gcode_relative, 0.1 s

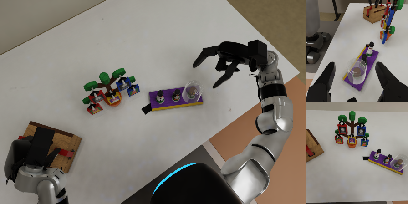R 283 -283 148, -9 86 -50, 99 10 0, 81, tips -5 51 146, -3 147 143, -47 55 75. L 348 244 118, -4 -44 -90, 94 30 -18, 30, tips 12 82 134, 13 130 132, 55 59 67. Camera 116 21 765, 28 -17 -95, -54 -84 -1

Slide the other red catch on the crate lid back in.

T1 G91 G1 X0.0 Y0.0 Z0.0 A0.0 B0.0 C0.0 S87.9
T2 G91 G1 X0.3 Y0.0 Z0.4 A0.0 B0.0 C0.0 S27.3
